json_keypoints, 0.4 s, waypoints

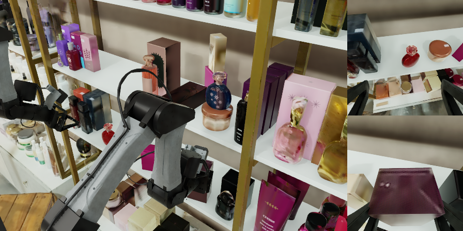R 486 -210 -186, 86 26 -44, 28 -96 0, 70. L 364 301 -120, 85 -14 -51, -16 -99 0, 98. Camera -127 -621 487, 65 54 -53, 64 -77 -1
{"right": {"points": [382.4, -240.3, -133.6, 473.1, -166.6, -186.0, 498.6, -252.5, -186.2]}, "left": {"points": [262.7, 317.5, -58.3, 355.2, 242.8, -119.6, 373.7, 359.5, -120.1]}}

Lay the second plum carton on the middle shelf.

{"right": {"points": [346.0, -232.9, -91.5, 442.6, -161.7, -135.0, 465.9, -245.8, -133.5]}, "left": {"points": [262.7, 317.4, -58.2, 355.2, 242.6, -119.5, 373.7, 359.4, -120.1]}}
